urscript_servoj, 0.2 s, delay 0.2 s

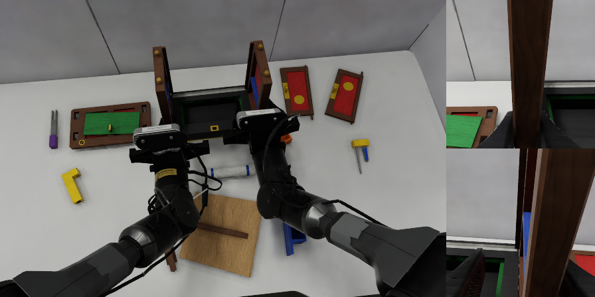R joints 38 118 -61 47 -46 -32, 481 -85 172, 97 9 -23, 9 -100 2, 49. L joints -43 115 -62 -67 -49 41, 455 83 161, 94 5 -34, 4 -100 -4, 16. Camera 156 6 760, 37 -4 -93, -9 -100 1
servoj([0.6710, 2.0598, -1.0644, 0.8256, -0.8004, -0.5504]) # right
rq_move(128) # right
servoj([-0.7577, 2.0129, -1.0868, -1.1723, -0.8521, 0.7217]) # left
rq_move(214) # left

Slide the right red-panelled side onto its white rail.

servoj([0.6704, 2.0621, -1.0522, 0.8298, -0.7909, -0.5550]) # right
rq_move(129) # right
servoj([-0.7420, 2.0104, -1.0931, -1.1827, -0.8637, 0.7089]) # left
rq_move(255) # left
